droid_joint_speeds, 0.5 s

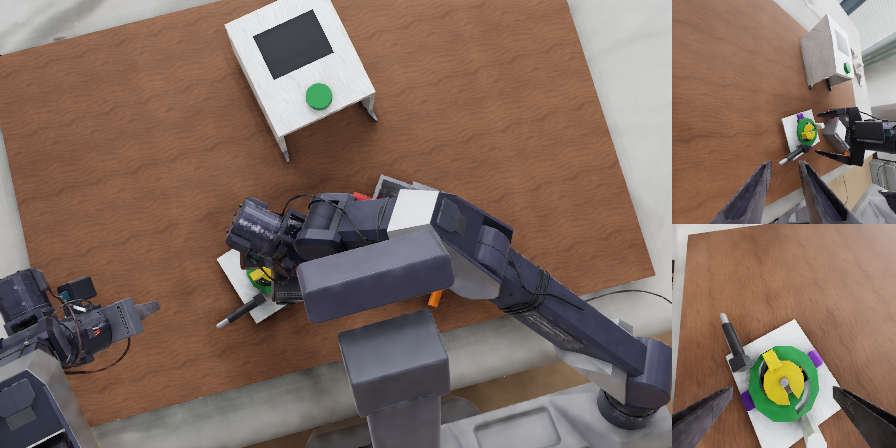R joints 57 138 -113 37 -15 -27, 284 87 100, 6 26 -96, 97 -23 0, 93. L joints 14 83 -41 18 -45 9, 265 274 189, 18 -60 -78, -2 -80 60, 26. Camera 136 39 1342, 15 -4 -99, -28 -96 0

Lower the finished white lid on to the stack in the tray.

[-0.02, 0.09, -0.04, -0.04, 0.00, -0.03, 0.00, 0.00, 0.00, 0.00, 0.00, 0.00, 0.00, 0.72]
